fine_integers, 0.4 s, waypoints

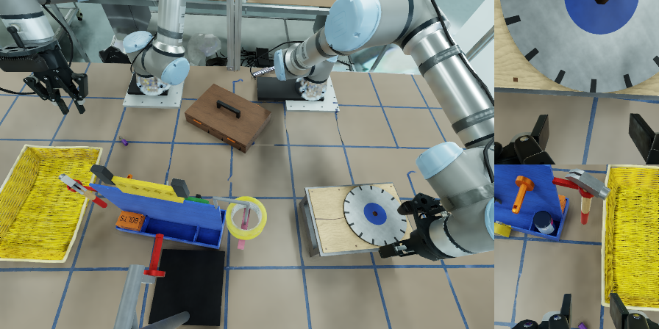R 420 -427 314, 34 3 -94, 9 -100 0, 39. L 766 448 175, 0 0 -100, -14 99 0, 76. Camera 860 13 813, -48 5 -87, 1 100 5
42031,-42738,31405,-30741,-1318,-5437,3930,76641,44808,17452,-2274,31314,-14,7560

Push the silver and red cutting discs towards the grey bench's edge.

42043,-42723,31361,-30723,-1317,-5309,3884,77081,45243,17277,-1363,31362,-11,7603
